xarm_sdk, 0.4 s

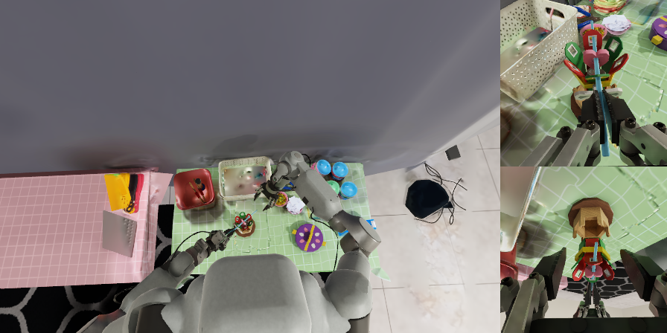R 389 -42 170, -34 42 -84, -79 -62 1, 60. L 288 77 141, 49 -62 -62, -79 -62 0, 4. Camera 69 -4 1486, 36 0 -93, -4 -100 -1
right.set_servo_cartesian([389.2, -42.4, 170.2, 179.6, 32.7, -52.0])
right.set_gripper_position(506)
left.set_servo_cartesian([287.7, 77.2, 141.1, -180.0, -52.0, -51.8])
left.set_gripper_position(37)

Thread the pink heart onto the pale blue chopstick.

right.set_servo_cartesian([389.2, -42.5, 170.1, 179.5, 32.7, -52.1])
left.set_servo_cartesian([289.9, 77.1, 143.4, -179.9, -52.2, -51.5])
left.set_gripper_position(0)
